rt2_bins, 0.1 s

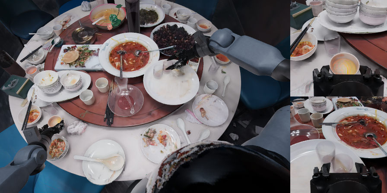R 583 -326 187, 42 59 -69, 82 -58 0, 63. L 580 351 54, 74 -13 -66, -18 -98 1, 73. Camera 91 48 886, 45 -21 -87, -43 -90 0

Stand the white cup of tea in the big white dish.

0 128 127 135 128 128 128 100 128 126 136 128 128 127 116
